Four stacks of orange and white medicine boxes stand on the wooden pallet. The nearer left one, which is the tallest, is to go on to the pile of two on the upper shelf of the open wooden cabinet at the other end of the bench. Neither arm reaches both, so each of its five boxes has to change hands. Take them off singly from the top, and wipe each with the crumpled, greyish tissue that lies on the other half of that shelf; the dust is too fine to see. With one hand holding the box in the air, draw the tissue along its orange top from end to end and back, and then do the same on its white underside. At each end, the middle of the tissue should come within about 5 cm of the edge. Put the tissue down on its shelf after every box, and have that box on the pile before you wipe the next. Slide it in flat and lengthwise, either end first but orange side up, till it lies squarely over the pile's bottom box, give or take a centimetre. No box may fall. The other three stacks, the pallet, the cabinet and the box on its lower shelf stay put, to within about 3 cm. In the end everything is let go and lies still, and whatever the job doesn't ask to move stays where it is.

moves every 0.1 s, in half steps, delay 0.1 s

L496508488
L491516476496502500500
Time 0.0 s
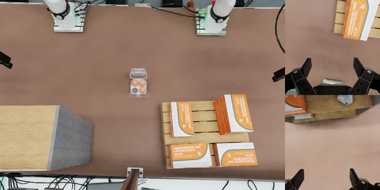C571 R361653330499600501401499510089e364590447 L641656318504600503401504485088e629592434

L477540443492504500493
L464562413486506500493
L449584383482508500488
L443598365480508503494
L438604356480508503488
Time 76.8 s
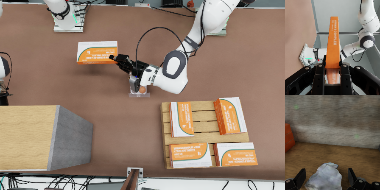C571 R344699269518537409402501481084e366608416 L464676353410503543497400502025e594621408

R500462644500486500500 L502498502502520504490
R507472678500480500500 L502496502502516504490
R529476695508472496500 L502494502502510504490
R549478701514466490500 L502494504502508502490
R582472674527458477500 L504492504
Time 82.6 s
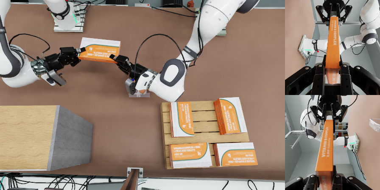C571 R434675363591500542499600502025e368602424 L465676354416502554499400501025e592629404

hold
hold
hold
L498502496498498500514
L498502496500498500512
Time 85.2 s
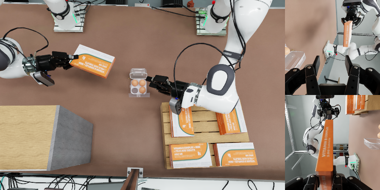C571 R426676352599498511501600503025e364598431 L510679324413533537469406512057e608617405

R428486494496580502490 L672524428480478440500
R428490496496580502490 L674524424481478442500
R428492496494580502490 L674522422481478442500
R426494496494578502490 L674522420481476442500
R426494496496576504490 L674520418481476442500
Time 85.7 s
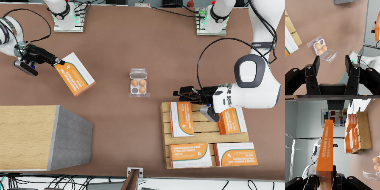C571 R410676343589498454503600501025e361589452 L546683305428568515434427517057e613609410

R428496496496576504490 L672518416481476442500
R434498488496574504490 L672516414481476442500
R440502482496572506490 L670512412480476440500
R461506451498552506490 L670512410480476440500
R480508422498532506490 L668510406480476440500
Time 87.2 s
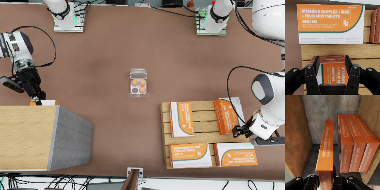C571 R393677294550497414503600498025e366595435 L618709267496597475400495497057e614620401

R508502492 L508490482498498490500
R508502500 L508488484500498492500
R508502502 L510492488500498492500
R508502502 L510494490500498492500
R508500502 L510498492502500492500
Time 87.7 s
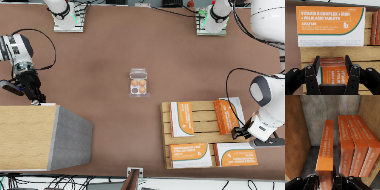C571 R394678291550498414502600499025e366596433 L618709265497596474400496497057e613621400

R504498504 L508500494502500492500
R500496504 L504504496
R496496504 L502504498
R496496504
R496496504
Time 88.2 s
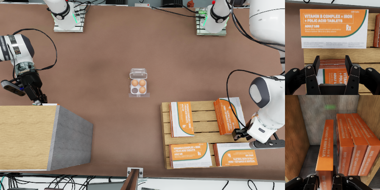C571 R395678291550499414501600499025e367596433 L619709264501597474400500497057e613623399

R498496504 L500498504
R498496504 L500496504
R500498504 L500496504
R500500504 L500498504
R500502504 L500498504
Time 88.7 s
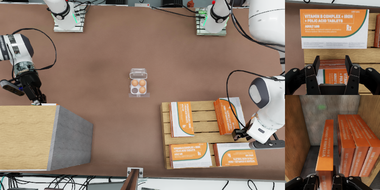C571 R395677291550499414501600499025e367596434 L619709264501597474400500497057e613623399

R500502504 L498498504
R500502504 L498498504
L500498504
L500498504
L500498504
L500498504
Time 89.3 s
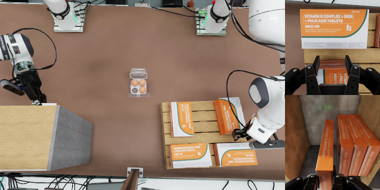C571 R395678292550499414501600499025e367596434 L619709264501597474400500497057e613623399

L500498504
L500498504
L500498504
R500508500 L500508504
R498516502500498498490 L500518506
R496522502 L500538506500498502500
R494526502502498498490 L500554504
R496522498 L498556498
R498518496 L496552492496498502500
R502512494500496500520 L496538488
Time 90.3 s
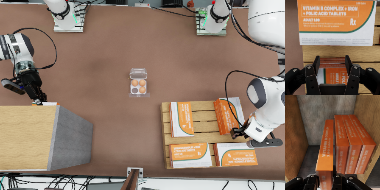C571 R394680293550500413501600500025e367596434 L620716267501597477400500496057e612623399

R502510492498496500520 L496526482494498502500
R502510492498496500520 L495518480494498502500
R502512492500496500513 L495514480494498502500
R500516492 L495514480494498502500
R500516494 L495514480494500502500
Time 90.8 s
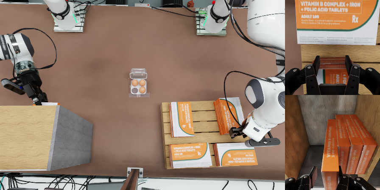C571 R394680293550499413501600500044e367596433 L620717267502597476400500495057e612624399

R502512494 L496514482
R500508494 L496512486
R500502494 L498506490
L498500492
L500496494
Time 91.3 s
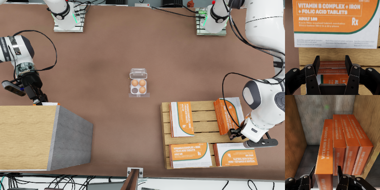C571 R394682292551500414500600500044e367597432 L619720265501597475400500495057e612625398

L498490508
L499490522
R504496514 L495490546
R507492524 L494490568
R515490550 L492490588
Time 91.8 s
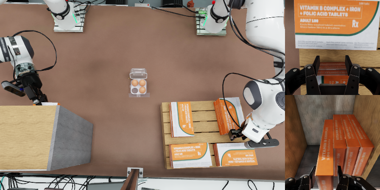C571 R394681292551500414500600500044e367597432 L620719265501596473400499494057e612624398

R520490576 L491490604
R520490582 L493490604
R516488580 L495494600
R508486560 L500496582504504496500
R503486542496504502500 L502496564504504496500
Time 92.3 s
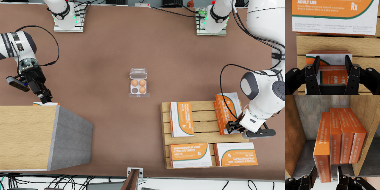C571 R397683301553501415502600502044e366595436 L618719275499596473400497493057e611616405

R501486528494504502490 L505496548504504494500
R501488520494506502490 L505496540504506494500
R498490514496506500490 L507494536504506494500
R498492510 L507494534504506494500
R500492504 L507494532504504496500
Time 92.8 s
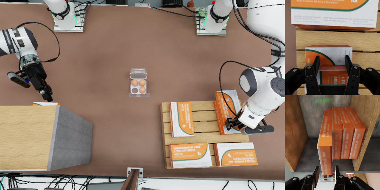C571 R397682304552500414501600500034e366593439 L618719278500596473400498494057e611613407

R500496500 L505498528
L505502520
R500502496 L502504510
R500504496 L502506502
R500504496 L500504496
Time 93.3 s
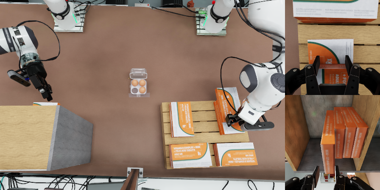C571 R397681304551499414502600500034e366593441 L618718282501597475400499495057e611611409

R500504496500500502470 L500496494
R500504496500500502470 L500488492
R500504486500500500471 L500464488
R499504474502500500487 L500440486
R499502454 L502416498496496508500
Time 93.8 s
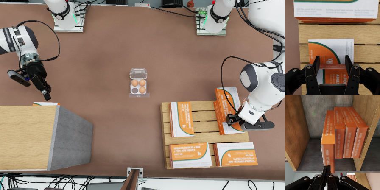C571 R397680304551499414501600499004e366593440 L619717282501597474400500495057e612610410

R500504434 L502400512492492516500
R500508420 L505420542487484528500
R502514414 L506448570485480540500
R504518420 L508474588479478547500
R504518428 L508486596477478549500
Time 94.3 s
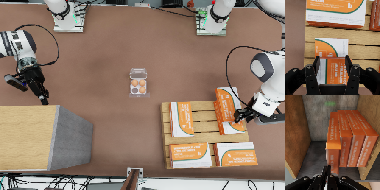C571 R397678296550498414500600498005e367594437 L620704285492594467401488489057e616602419

R503518446 L507488598475478549500
R501516462 L504482596475478549500
R501516476 L506476592475478547500
R502514482 L508472588475476547500
R500512484 L510470584475476545500
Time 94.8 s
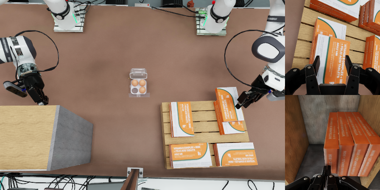C571 R397679290550498414500600498005e368597431 L623704304469581450414454480057e625592435

R502512486 L512468580475476545500
R502510490 L512466578475476545500
R502508494 L508464576473478547500
R502504514500498502514 L508460574471478549500
R503498530500498502505 L512456574469478549500
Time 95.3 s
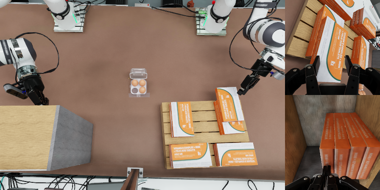C571 R397681288550499413502600500005e368598430 L625704319459565436430433476057e629588447

R496494572498498506524 L516454572469478551500
R487494614498498510512 L518452572469476549500
R459500609493498532529 L520458562467474549500
R430496590487496552517 L519466552467474549500
R405494554484498564518 L519488534467474547500
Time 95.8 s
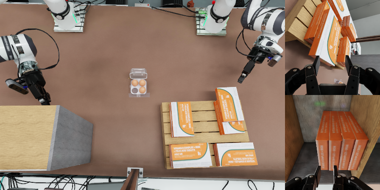C571 R395684296551504414494600501034e367596434 L626703335452542423456412480057e633587457

R397498527482498570508 L524510517467472547500
R398504511482498572514 L528538495469470543500
R404510500482496574508 L533572477473470541500
R406512492484496574515 L537592463479474533500
R406514488484496574508 L541602455485478526500
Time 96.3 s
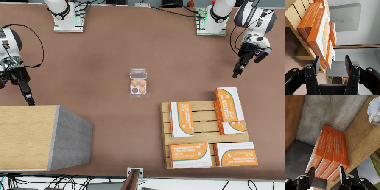C571 R374687297545520413448585493054e364594438 L624706343457509410491401495057e635590446

R406518486484494574515 L539588455488484518500
R406524482484494574508 L535568453490488512500
R403528480484494574515 L531538457492490506500
R401532479486494576508 L527516461492492502500
R401532479486494576515 L525502465494492500500
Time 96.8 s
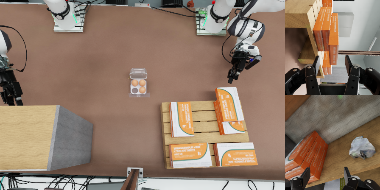C571 R358690294535531412418556487073e362595436 L626719341460503408500400497057e634599422

R403532476486494576508 L525494469492492500500
R417532468488494570512 L525494471494492500500
R433534458488496564505 L525494471494492500500
R459532453489498548500 L519498475494494500500
R481530452491498536500 L514502484
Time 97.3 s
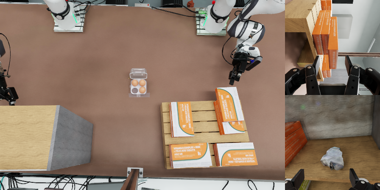C571 R342695289523537410403514482089e362598430 L628718338462501407500400499057e634600420

R493522466495498522500 L506508494
R495510480496500514500 L502510498
R494500492496502508500 L498506500
R490494500496502506500 L498502500
R490492504496502504500
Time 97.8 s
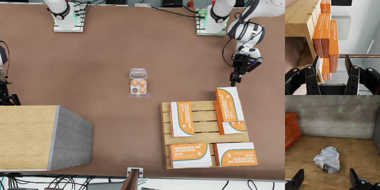C571 R341700283520539410402504480089e364602424 L630719337464500407500400500057e635601418

R492492504496502504500 L498496502
R496494504 L498496502
R500496506 L498496502
R502498506 L498496502
R502498506 L498496502
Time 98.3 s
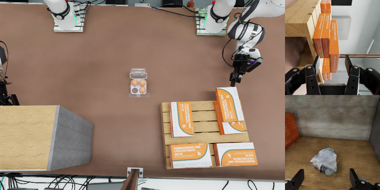C571 R340699283518537409402501481089e364602424 L630719337463500407500400500057e635602418

R502498506 L498496502
R502498506 L498496502
R502498506 L498496502
R502496506 L498496502
R502494504 L498496502
R502494504 L498496502
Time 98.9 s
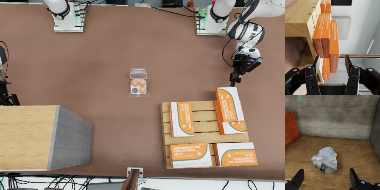C571 R340700283518538409402501481089e364602424 L630719337463500407500400500057e635602418

R502494502 L498496502
R502496502 L498496502
L498496502
L498496502
L500496502
